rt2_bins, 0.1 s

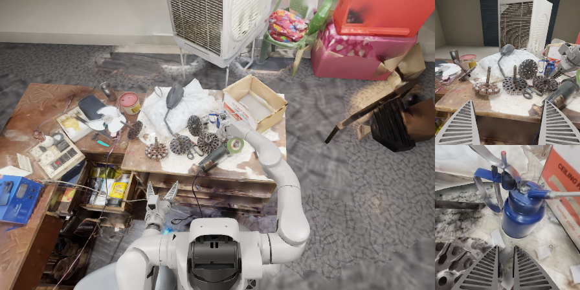R 740 -30 18, 50 16 -85, 31 -95 0, 25. L 336 255 192, 92 -1 -38, 0 -100 2, 119. Camera -94 -14 1311, 50 1 -87, -1 -100 -1

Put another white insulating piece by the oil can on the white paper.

0 129 128 129 128 128 128 243 128 128 128 128 128 128 3
